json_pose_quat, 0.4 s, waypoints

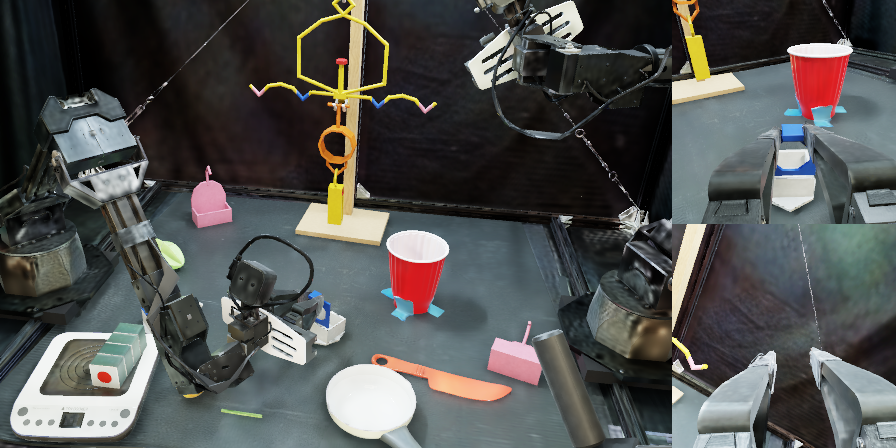R 139 -223 436, 97 24 -1, 21 -82 53, 25. L -60 11 87, 86 -51 3, -51 -86 1, 15. Camera -808 -98 618, 88 9 -47, 12 -99 4
{"right": {"position": [0.139, -0.223, 0.436], "rotation": [0.111, 0.654, 0.276, 0.696], "gripper": 0.025}, "left": {"position": [-0.060, 0.011, 0.087], "rotation": [0.193, 0.671, -0.182, 0.693], "gripper": 0.015}}

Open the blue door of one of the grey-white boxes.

{"right": {"rotation": [0.112, 0.654, 0.276, 0.696]}, "left": {"position": [-0.064, 0.014, 0.081], "rotation": [0.193, 0.653, -0.176, 0.711], "gripper": 0.000}}
